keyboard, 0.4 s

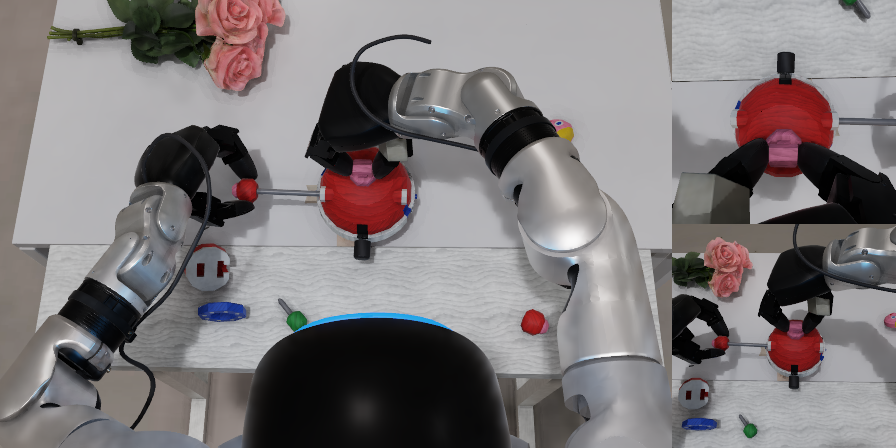R -16 729 338, 3 99 -13, -100 4 5, 18, tips -8 64 126, -12 91 123, -48 36 55. L -146 766 330, 64 77 -3, 5 -1 100, 24, tips 18 68 124, 18 98 128, 51 47 52. Camera 845, -6 93 35, 100 6 0

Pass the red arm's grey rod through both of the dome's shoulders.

R> x18 L> d7 s1 x24
